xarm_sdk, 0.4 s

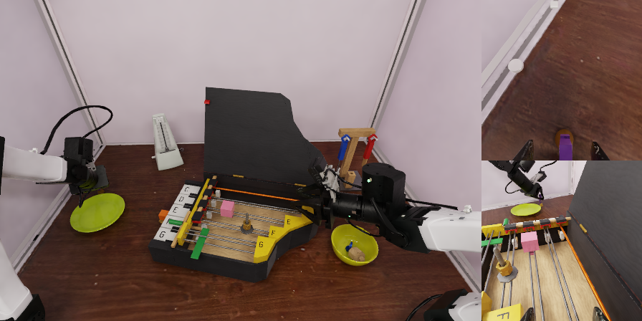R 265 -151 170, 46 85 -26, 88 -48 -1, 45. L 460 469 53, 63 29 -72, 41 -91 -1, 47. Camera -163 -8 630, 78 -1 -62, -2 -100 -1
right.set_servo_cartesian([265.1, -150.7, 170.0, -178.2, -75.1, 59.6])
right.set_gripper_position(404)
left.set_servo_cartesian([460.5, 469.1, 53.3, -179.6, -43.6, 24.0])
left.set_gripper_position(420)

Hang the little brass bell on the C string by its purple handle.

right.set_servo_cartesian([265.1, -150.6, 170.1, -178.3, -75.1, 59.6])
right.set_gripper_position(408)
left.set_servo_cartesian([466.3, 468.4, 58.1, -180.5, -44.2, 24.2])
left.set_gripper_position(423)
